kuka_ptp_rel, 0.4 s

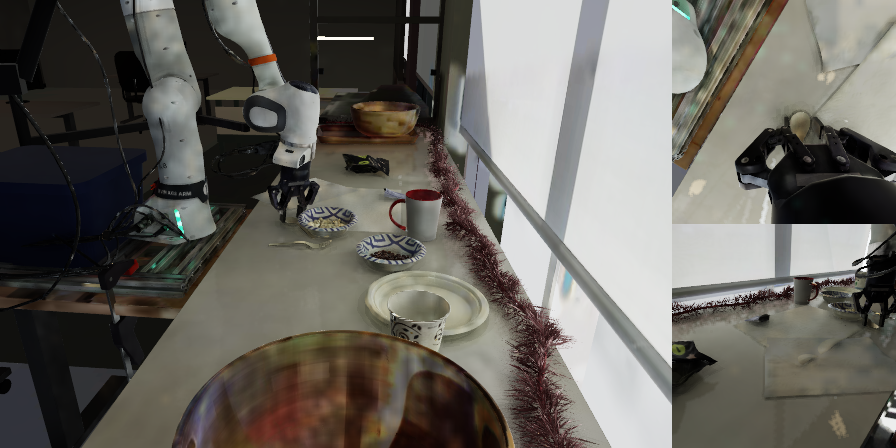R joints 12 -9 -5 -173 12 157 49, 266 45 19, -13 9 -99, 80 60 -6, 45. Camera 509 -1140 477, -10 92 -37, 99 10 0

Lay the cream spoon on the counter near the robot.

PTP_REL {A1 0.05, A2 -0.31, A3 -0.37, A4 0.05, A5 0.28, A6 -0.74, A7 -0.53}
GRIP(5.0)
